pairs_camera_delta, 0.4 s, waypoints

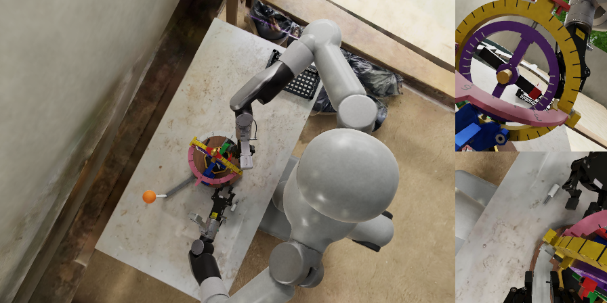R 61 29 1226, 3 64 77, -100 5 -1, 20. L -5 152 1282, 36 -91 22, 82 19 -55, 35. Camera 1434, 0 -13 -99

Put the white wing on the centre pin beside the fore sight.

R: position x=-4 y=-3 z=-1 rotation rx=-0.1 ry=-0.2 rz=+0.1 grip=-20 | L: position x=+0 y=+0 z=+0 rotation rx=+0.0 ry=+0.0 rz=+0.0 grip=+1
